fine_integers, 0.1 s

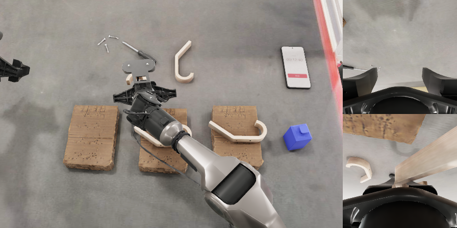R 506 60 91, 67 6 -74, -16 99 -6, 10. L 526 418 162, 55 -18 -81, 30 95 -1, 85. Camera 15 -15 868, 47 0 -88, 1 -100 0
50632,6009,9119,-2193,23999,-14,966,52609,41846,16183,3822,24993,-1366,8545

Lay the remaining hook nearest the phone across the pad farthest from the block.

46008,11598,9212,-2639,23547,-116,0,52594,41840,16184,3829,25003,-1362,8577
